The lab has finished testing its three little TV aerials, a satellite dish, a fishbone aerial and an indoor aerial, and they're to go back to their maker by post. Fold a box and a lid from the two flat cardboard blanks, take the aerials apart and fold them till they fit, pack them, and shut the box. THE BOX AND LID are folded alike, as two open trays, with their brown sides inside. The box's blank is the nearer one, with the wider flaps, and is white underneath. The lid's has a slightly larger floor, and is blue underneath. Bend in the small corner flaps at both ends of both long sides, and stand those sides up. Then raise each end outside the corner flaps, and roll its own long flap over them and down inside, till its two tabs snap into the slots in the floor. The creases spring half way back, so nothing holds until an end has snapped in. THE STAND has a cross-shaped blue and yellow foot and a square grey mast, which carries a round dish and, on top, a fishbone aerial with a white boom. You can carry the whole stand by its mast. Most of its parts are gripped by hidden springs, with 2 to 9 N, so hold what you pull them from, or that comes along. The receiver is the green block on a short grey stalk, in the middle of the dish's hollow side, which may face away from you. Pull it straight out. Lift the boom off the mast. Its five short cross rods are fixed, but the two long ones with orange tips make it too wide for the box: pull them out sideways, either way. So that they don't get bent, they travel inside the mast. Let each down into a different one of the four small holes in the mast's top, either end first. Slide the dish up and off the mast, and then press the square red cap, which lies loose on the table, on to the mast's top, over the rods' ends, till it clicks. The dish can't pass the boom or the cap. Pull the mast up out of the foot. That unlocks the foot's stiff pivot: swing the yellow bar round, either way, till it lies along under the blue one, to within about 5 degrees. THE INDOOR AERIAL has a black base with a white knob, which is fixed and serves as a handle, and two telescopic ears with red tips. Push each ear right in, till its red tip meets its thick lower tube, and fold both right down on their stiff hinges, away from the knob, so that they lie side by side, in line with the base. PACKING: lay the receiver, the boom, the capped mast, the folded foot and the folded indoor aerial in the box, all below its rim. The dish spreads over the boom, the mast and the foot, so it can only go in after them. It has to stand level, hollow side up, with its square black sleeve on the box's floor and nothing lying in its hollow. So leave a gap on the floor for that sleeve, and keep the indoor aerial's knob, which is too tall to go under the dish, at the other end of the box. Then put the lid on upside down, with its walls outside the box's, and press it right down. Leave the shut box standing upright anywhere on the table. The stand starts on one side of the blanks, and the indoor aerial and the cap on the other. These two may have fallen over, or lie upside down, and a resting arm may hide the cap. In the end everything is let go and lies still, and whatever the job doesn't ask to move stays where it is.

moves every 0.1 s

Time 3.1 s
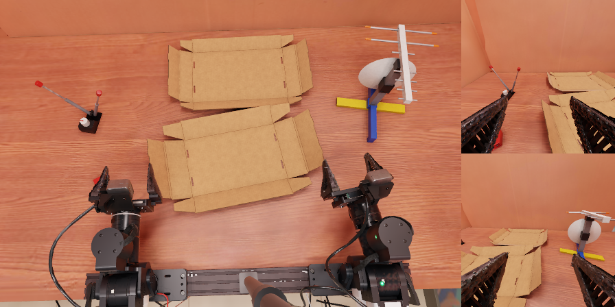C571 R562671308479501598598504521091 L442674303493506600600503507091

R488510495495495490491 L499503494488500500487
R475521490490490480491 L499507487475499500487
R468518486491485472488 L498494483471499500480
R471506486496485469492 L498481484474499500486
R475503488499485467489 L498484485473499500481
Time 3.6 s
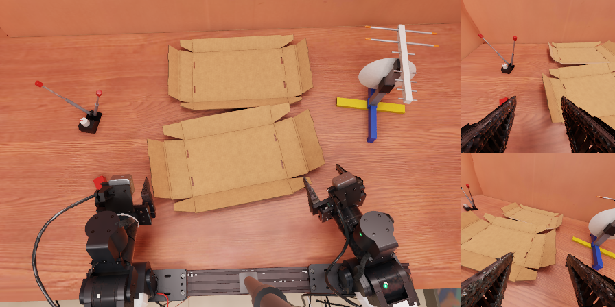C571 R549684302463527589589485542073 L442681296493549587600503506062

R476508489499485466492 L497489485471499500487
R479509491501485466490 L497490486471499500481
R480508492502484467493 L496490487471499500486
R480507493504483467490 L496491488471500499480
R479507494505482468493 L495492489471500499486
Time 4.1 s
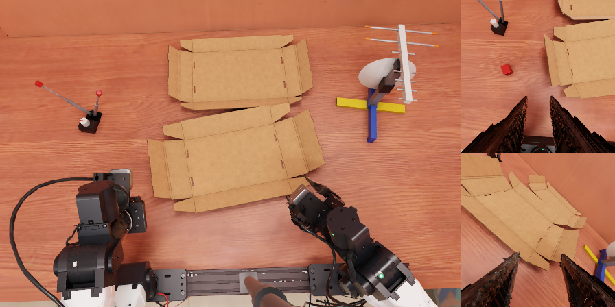C571 R538695296456551574559454566057 L442683285494587549600503506030

R479506494506480469491 L496493490471501498481
R478504496507480470493 L497494490471501497487
R475501497509478472491 L498495491471501496480
R474502497510477472494 L499496491471501496486
R474503497511476473491 L500494498483502497500
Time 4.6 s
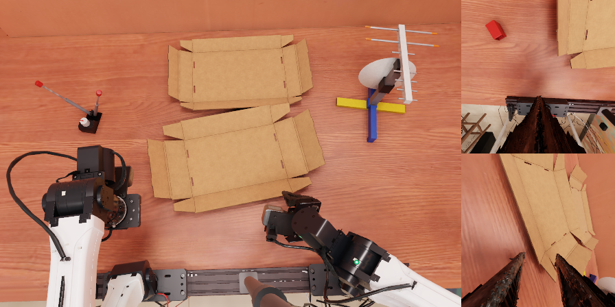C571 R530704290460568561511437577042 L441685277498600499600502506000

R473502497511476474494 L500493505495501498500
R481496501510483483500 L499491508503501499500
R488489505508491492500 L499491508504501499500
R491485507507497499500 L500492507503501499500
R491485507505498502500 L500492507503501499500
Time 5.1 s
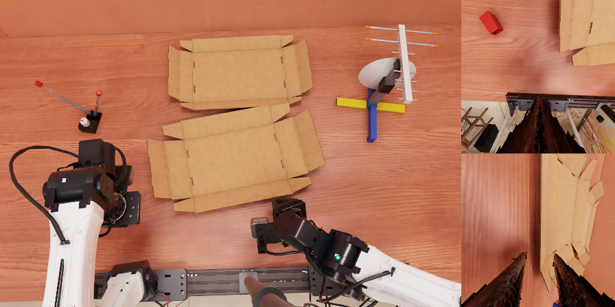C571 R526708288464573558484434574038 L441685277499600495600501505000

R491486506504499502500 L500492507503501499500
R491486506504500503500 L500493507503501499500
R492486506504500503500 L500493507503501499500
R492486506504500503500 L500493506503501499500
R492487505504500503500 L500493506503501499500
R491486505503500504500 L500493506503501499500
R491487505503500504500 L501493506503501499500
R491487505503500504500 L501493507503501499500
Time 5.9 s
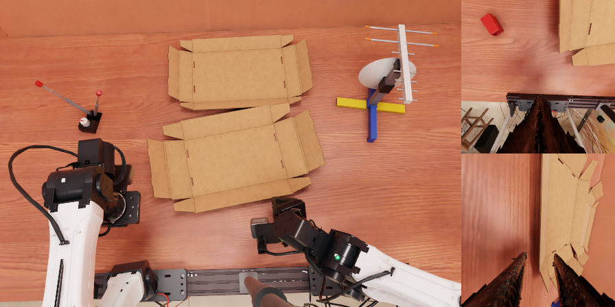C571 R526708288464573558483434573038 L440685278499600496600501505000

R491487505503500504500 L501494506
R492487505503500503500 L501494505
R492487505503500503500 L501495505
R493489504503500503500 L501495504
R494491504502500502500 L501495504
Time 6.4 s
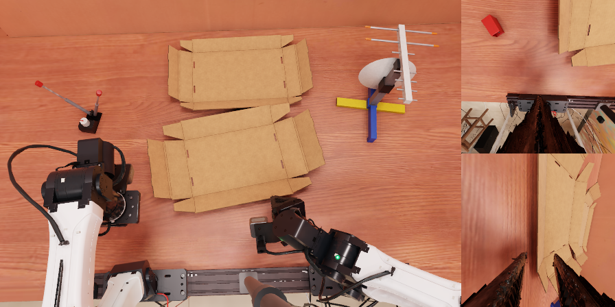C571 R526707289464572559483433572038 L440684278499600496600501505000

R494491503502500502500 L501495504
R495491503502500502500 L501495504
R495491503502500502500 L501495504
R495491503502500502500 L501495504
R495491503502500502500 L500496504
R495491503502500502500 L500498502
R496493503
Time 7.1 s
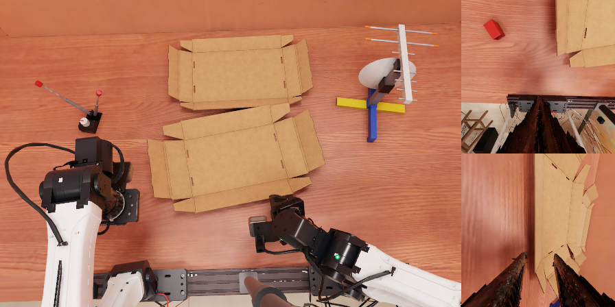C571 R525705289463571559484432572038 L441683279500600498600500504000

R497496502
R498498501
R498498501
R499498501
R497509503
R496519505502500501500
R501533505
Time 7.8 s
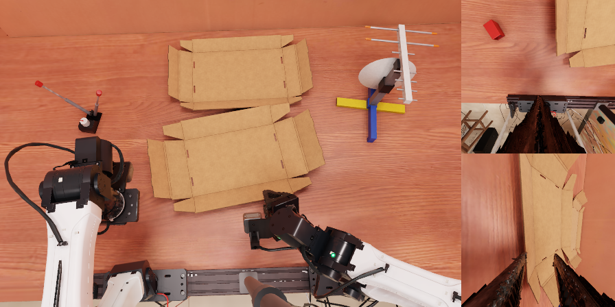C571 R520704292458566562489428568038 L441683279500600498600500504000

R510546502498501495500
R512536499497501494500
R512527503497501494500
R509519510498501496500
R509517507497500497500
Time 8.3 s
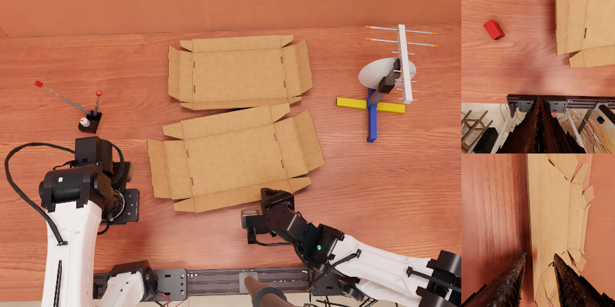C571 R520713296461566564488428568038 L441683279500600498600500504000

R507515505497499496500
R504510506497498498500
R503510507497499498500
R501506505
R498503505
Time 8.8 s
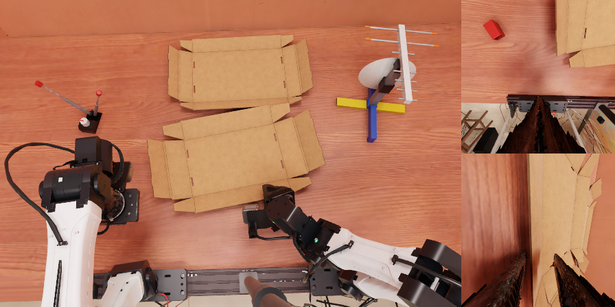C571 R522715299463568563486429569038 L441683279500600498600500504000

R499503507
R499503509
R499503508
R499503507
R499503504
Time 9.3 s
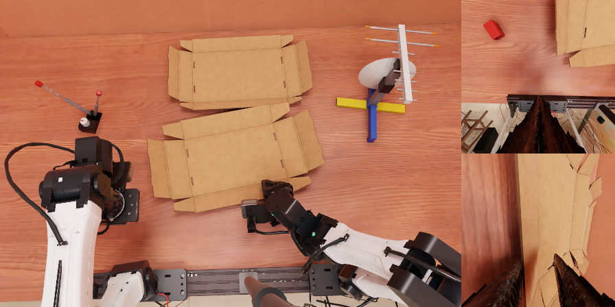C571 R521716302463568563486429569038 L441683279500600498600500504000

R500503502
R500502501
R501502501
R501502501
R501502501
R501502501
R501502501
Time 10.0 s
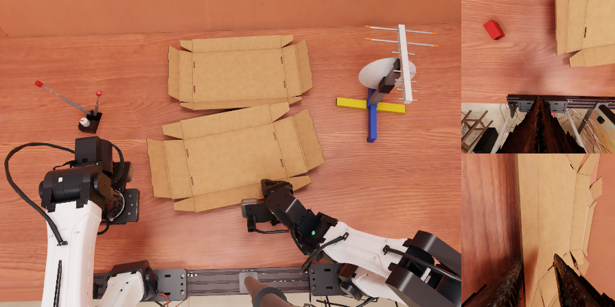C571 R521716302462569562486429569038 L441683279500600498600500504000

R500502501
hold
hold
hold
R500501500500500500461
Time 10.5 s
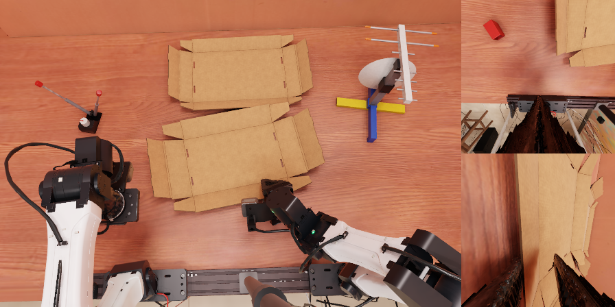C571 R521716302462569562486430570026 L441683279500600498600500504000

R500500500500500500461
R501500500500500500486
hold
hold
hold
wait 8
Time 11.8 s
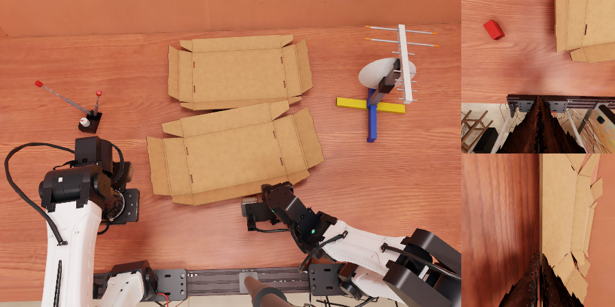C571 R521716303462569562486430570002 L441683279500600498600500504000

R498500494489502499498 L510510501
R495500489478504497498 L520520501
R490497487472505498498 L528530498
R488500485469505499498 L530535494497497500500
R487502483467506499498 L520525494498495500500
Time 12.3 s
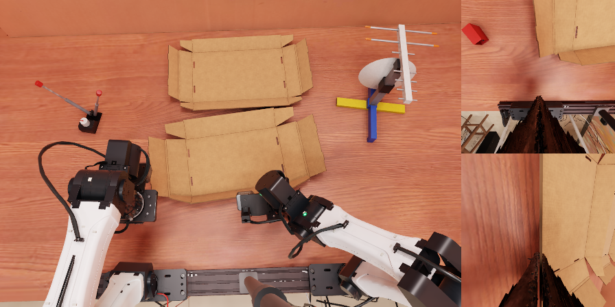C571 R520714299470587540487455588002 L449690281500600499600500501000

R485503482466506500498 L509515493497494500500
R485503480465506500498 L502509494498495500500
R485503479464506500498 L501508495
R488504483475504501498 L502508495
R491505488486501502498 L502508495
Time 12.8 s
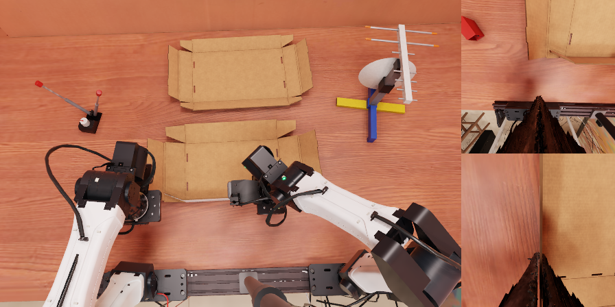C571 R516714294475597506495493600002 L450691280500600499600500505000

R495504491493500501498 L501508495
R496502494495500500498 L501508495
R496502495496500501498 L501508495
R496503496496500501498 L501508495
R497503496496500500498 L501508495
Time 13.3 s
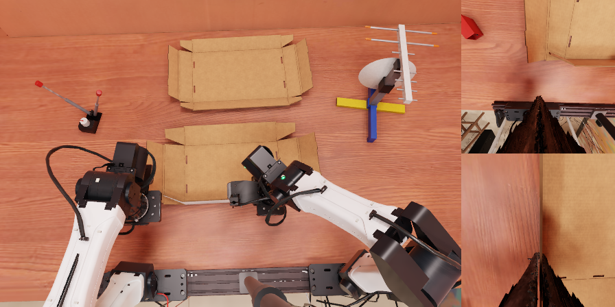C571 R516714293475597504494495600002 L450692280500600498600500505000

R497503495496500500498 L501506495
R496503496496500501498 L502503497
R496502496497500501498 L501501499
R497503496496500500498
R497503495496500500498
R497502496496500500498
R497502496497500500498
R496503496497500501498
R497503496497500501498
R498503495496500500498
R498503495496500500498
R497503495496500500498
R497503496497500500498
R497503496497500500498
R497503496496500500498
R497503495496500500498
R497503496497500500498
R497502496497500500498
R497504496497500500498 L505510502
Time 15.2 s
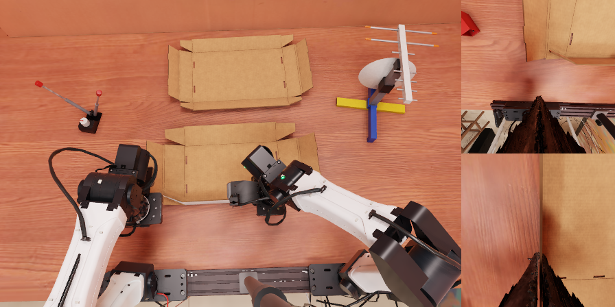C571 R516714293475597503494495600002 L450694279500600498600500505000

R497505496497500500498 L510521504
R498506496497500500498 L512528502
R498507495496500500498 L512531501497499501500
R498507495496500500498 L512531501497498501500
R498507495496500500498 L511531501497498501500
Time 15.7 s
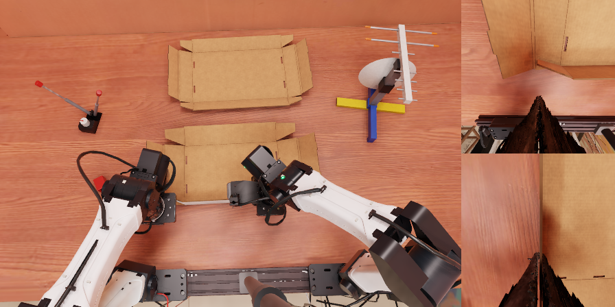C571 R516714293475597503494495600002 L456705282501600500600499503000

R498507495496500500498 L510531501497497502500
R498507495496500500498 L510531501497498502500
R498507495496500500498 L507520508497498502500
R498507495496500500498 L504510515497498502500
R498506495496500500498 L504502523
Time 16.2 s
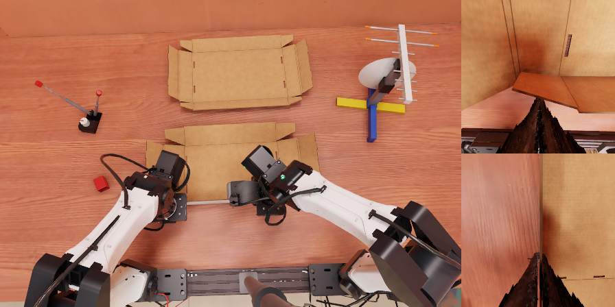C571 R516714293475597503494495600002 L460715284500600495600501504000

R498506495496500500498 L506497533
R498507495496500500498 L506495537
R498507495496500500498 L505496537
R498507494497499500498 L500473525
R498507494497499500498 L494450512
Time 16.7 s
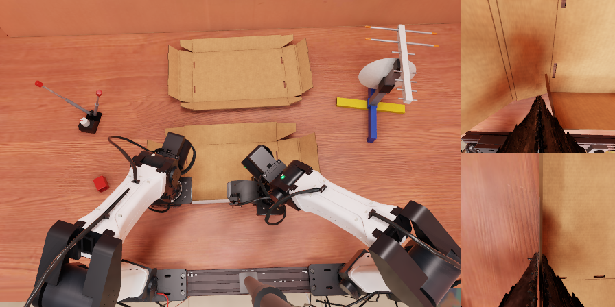C571 R516714293475597503495496600002 L462712292499600493600501504000

R498507494497499500498 L495444513504507499514
R498507494497499500498 L500448523507514496508
R498507494497499500498 L508472533506525495515
R498507494496499500498 L513489538504534494509
R498507494497499500498 L517501541502540494518
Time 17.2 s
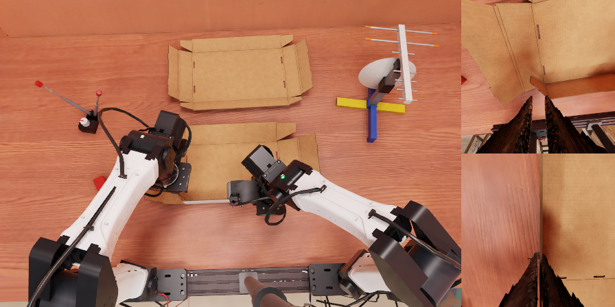C571 R516714293475597503495496600002 L464699300502600497598497481021

R498507494497499500498 L519505542503543493512
R498507494496499500498 L520504544505544492518
R498507494497499500498 L520504544506545492513
R498507494497499500498 L520504544506545492518
R498507494497499500498 L520505543507546492512
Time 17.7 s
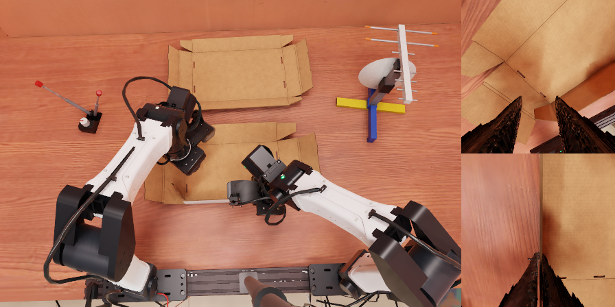C571 R516714293475597503495496600002 L472703316511599497574490434051

R498507494496499500498 L520505544508546492518
R498507494497499500498 L520505544509546492512
R498507494497499500498 L521505544509545492518
R498507494497499500498 L521506544510545492512
R498507494497499500498 L518511538509539492513
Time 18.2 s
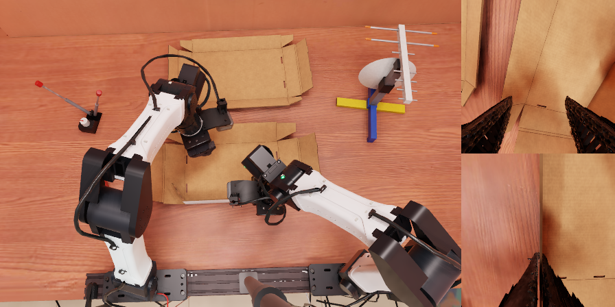C571 R516714293475597503495496600002 L480706331518598499534493406077

R498507494497499500498 L514517530508534493507
R498507494497499500498 L509522520505523495500
R498507494497499500498 L504525513503514497500
R498507494497499500498 L501526508502507498500
R498507494497499500498 L499528504500504498500
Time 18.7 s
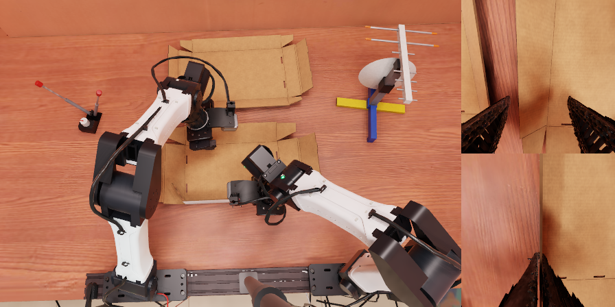C571 R516714293475597503495496600002 L485714340523597502506501400084

R498507495497499500498 L498520493497502499485
R498507496497499500498 L497511488496502499485
R498507497497499500498 L498499487497501499477
R498507498497499500498 L499491486498501499484
R498507499497500500498 L498488482498501499476
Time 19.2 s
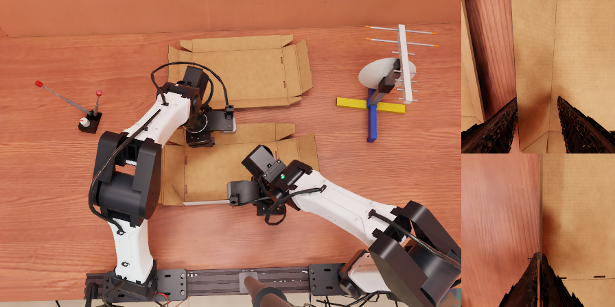C571 R516714293475597502494496600002 L484716339523597504506502400051

R498507500497500500498 L500488479497501499483
R498507501497501500498 L501495478495501499477
R498508502 L502502479495501499484
R499508502 L503513486494501499483
R499508501 L505519494495501499490
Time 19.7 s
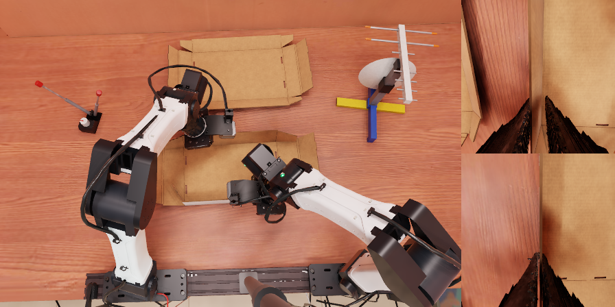C571 R515714293474597501494497600002 L483714335523597503506502400017

R499508501 L505516498496501499482
R499508501 L504515495495501499486
R499508500 L503511496496501499500
R499507500 L503511498497500499500
R499507500 L503511498497500499500
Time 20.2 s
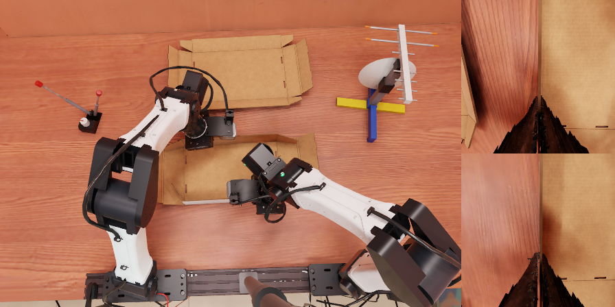C571 R515714293474597501494497600002 L484715335524597502505501400002

R499508500 L503511497497500499500
R499508500 L503511497497500499499
R499508500 L503511497497500499499
R499507500 L503511497497500499499
R499507500 L502511498497500499499
R499507500 L502511497497500499499
R499507500 L503511497497500499499
R499508500 L503511497497500499499
R499508500 L503511497497500499499
R499507500498500499514 L503511497497500499499
R499507500498500499509 L503511497497500499499
R499506500499500499505 L502511497497500499499
R498501502 L502511497497500499499
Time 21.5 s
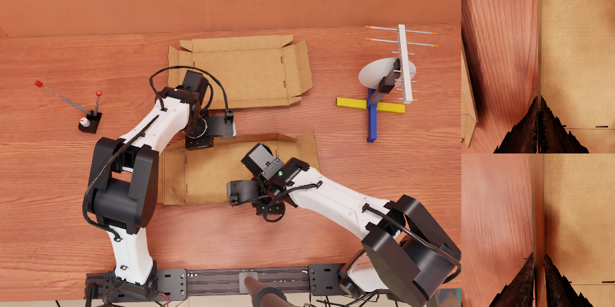C571 R516716293475597499494499600011 L484715335524597502506501400002

R498501503 L502511497497501499499
R499501503 L502511496497501499499
R499501503 L503511496497501499499
R499501503501500500510 L502510496497501499499
R499501503501500500510 L502510496497501499499
R498501503501500500506 L502511496497501499499
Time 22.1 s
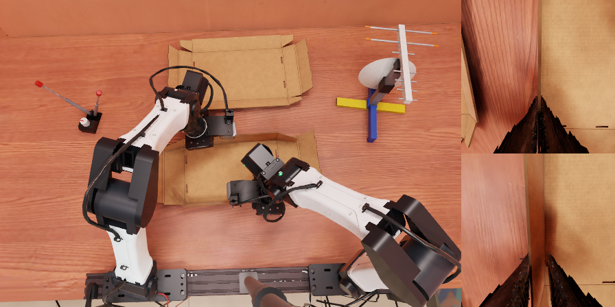C571 R516716293475597499494499600020 L484715335524597502506501400002

R498501502 L502511496497501499499
R499501502 L502510496497501499499
R499501503 L502511496497501499499
R499478497 L502511496497501499499
R499454491 L502511496497501499499
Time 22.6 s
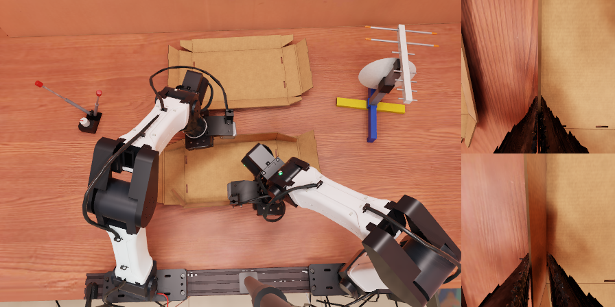C571 R516716292476597498494501600021 L484715335524597502506501400002

R514448485509500502493 L502511496497501499499
R526454485517500505493 L502511496497501499499
R548475476520500502490 L502511496497501499499
R563494470519500498493 L502511496497501499499
R563509474519500497489 L502511496497501499499
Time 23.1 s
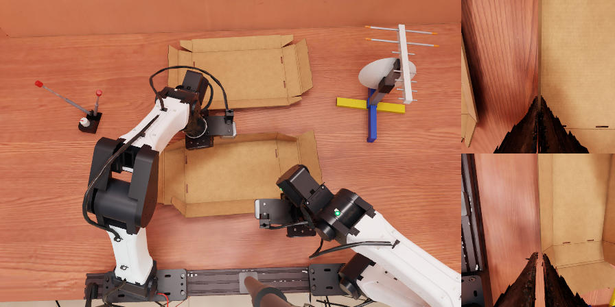C571 R532699281470594517497482598003 L484715335524597502506501400002

R558515480520499497493 L502510496497501499499
R540530488513499495500 L502511496497501499499
R523539495507498494500 L502511496497501499499
R511546499502499494500 L502511496497501499499
R508546499501499495500 L502511496497501499499
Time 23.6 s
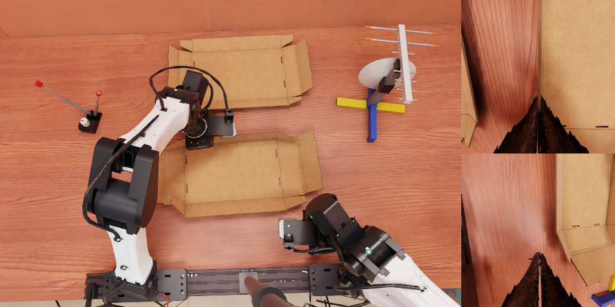C571 R543711278469590530496467594000 L484715335524597502506501400002

R507530507500500496500 L502511496497501499499
R506515513499500496500 L502511496497501499499
R503503520500499497500 L502510496497501499499
R499499521501497498500 L502511496497501499499
R495492525502496500500 L502511496497501499499
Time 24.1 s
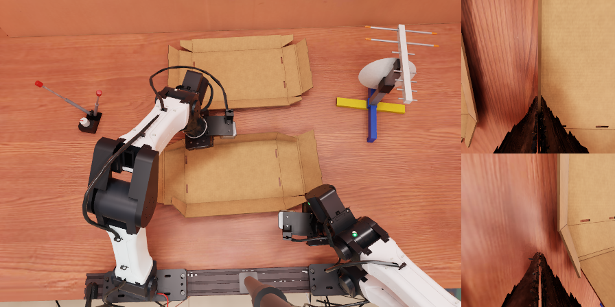C571 R545717283474592529498470595000 L484715335524597502506501400002

R493489528503496501500 L502510496497501499499
R492489528503496501500 L502511496497501499499
R492489527502496500500 L502511496497501499499
R493489527502496501500 L502510496497501499499
R493488530504497501500 L502510496497502499499
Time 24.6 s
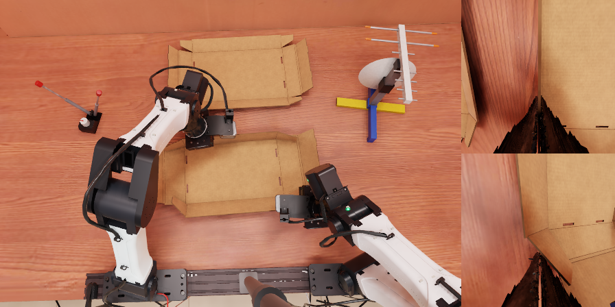C571 R544716293474593527497471596000 L484715335524597503507501400002

R502469517504497501500 L502511495497502499499
R511450503503497501500 L502511496497502499499
R516436498505497502500 L502511495496502499499
R517431502507496502500 L502510496497502499499
R513448506507506509500 L502511496497502499499
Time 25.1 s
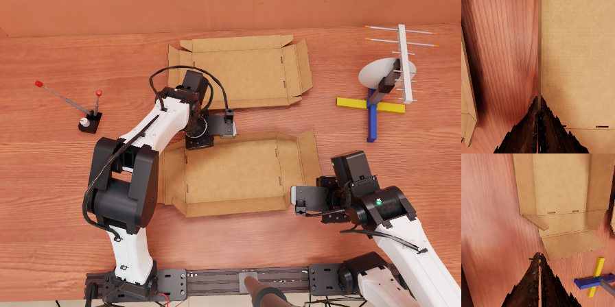C571 R551696293474593528500471596000 L484715335524597503507501400002

R508463509508515516500 L502510496497502499499
R506475508506522522500 L502511495497502499499
R505478508505526526500 L502511496497502499499
R504480509504527528500 L502511495497502499499
R504484508503527530500 L502511495497502499499
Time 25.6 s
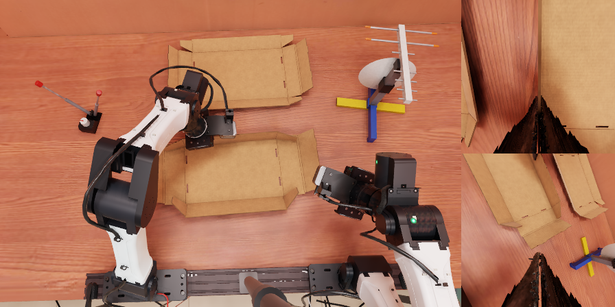C571 R556685299464579549539464585000 L484715335524597503507501400002

R504485508502526532500 L502511495497502499499
R504485509502526533500 L502511495497502499499
R504484509503524534500 L502511495497502499499
R505483509503523535500 L502511495497502499499
R506482510503522537500 L502511495497502499499
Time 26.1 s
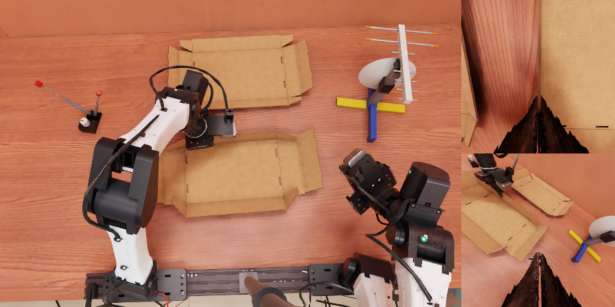C571 R562676305460556572577478560000 L484715335524597503507501400002

R507481511504521538500 L502511495496502499499
R502490505500513529500 L502511495496502499499
R496498499497506520500 L502510496497502499499
R494502497497502511500 L502511496497502499499
R496503498498501506500 L502511496497502499499
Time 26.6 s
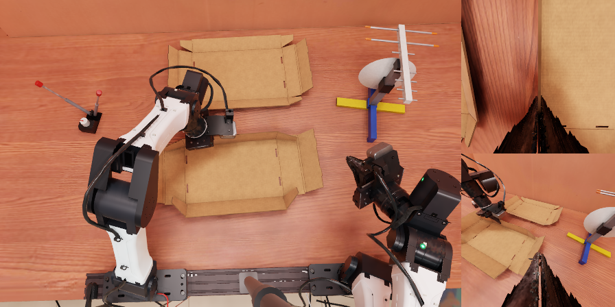C571 R563671307458543580588498548000 L484715335524597503507501400002

R498504499499501504500 L502511495497502499499
R498504499 L502511495497502499499
R498505499 L502511495497502499499
R498504499 L502511495497502499499
R499504499 L502511495496502499499
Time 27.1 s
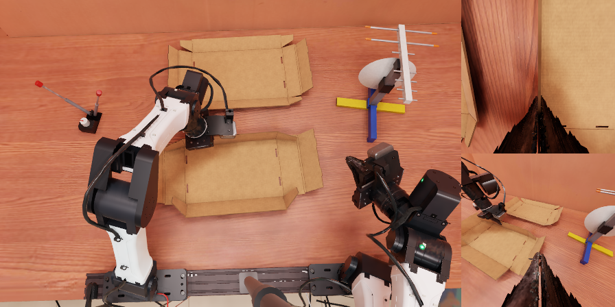C571 R563671307457542580588500547000 L484715335524597503507501400002

R499504499 L502511495497502499499
R499504499 L502511496497502499499
R499504499 L502511495497502499499
R499504499 L502511495497502499499
R499504499 L502511495497502499499
R499504499 L502511495496502499499
R499504499 L502511495497502499499
R499503500 L502510496497502499499
L502511495497502499499
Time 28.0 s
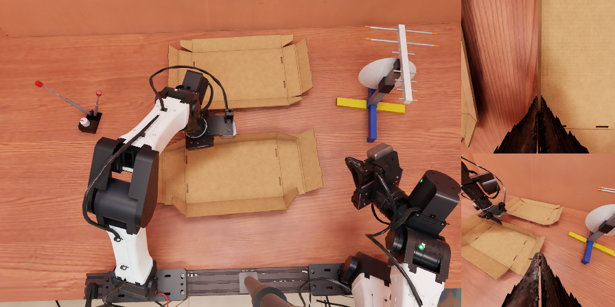C571 R563672307457542580588501547000 L484715335524597503507501400002

L502511496497502499499
L502511495497502499499
L497492498505503500499
L492474502514503501499
L491458510522503502499
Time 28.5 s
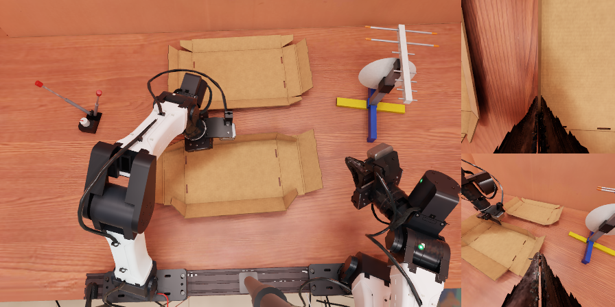C571 R563672307457542580588501547000 L483713335524597509506507400002

L489444520528503503499
L491439531532502503499
L492442533531502504499
L492450528530501505499
L491454523530500505499
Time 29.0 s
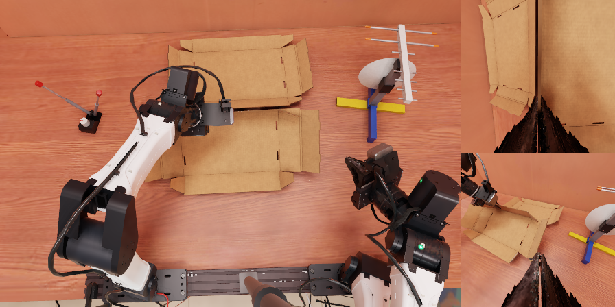C571 R563672307457542580588501547000 L482692347525584548505548413002

L492460514530500506499
L492463508529499506499
L492468502529499506499
L491470500529498506499
L491478485528497506499
